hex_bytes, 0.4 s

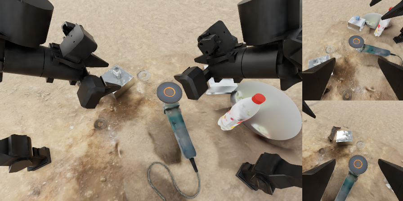R 102 272 261, -54 65 54, 71 0 71, 86. L -109 274 238, 65 67 36, 49 -1 -87, 86. Camera 559, 0 86 51, 100 0 0

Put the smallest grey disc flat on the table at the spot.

80080080080080080000057F7689FF80E64E8AD000
